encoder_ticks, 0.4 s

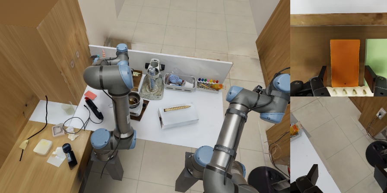R joints -106 -55 -111 -77 82 15, 286 -561 416, 40 -26 -88, -55 -84 0, 88. L joints -77 -112 -103 -55 90 192, 597 304 63, 0 0 -100, 1 100 0, 61. Camera -382 -25 1265, 56 9 -82, 17 -99 0
842,1421,786,1176,2983,2216,88,1168,771,876,1420,3071,4236,61

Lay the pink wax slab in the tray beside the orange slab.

842,1421,786,1176,2983,2216,88,1168,779,886,1402,3072,4236,68
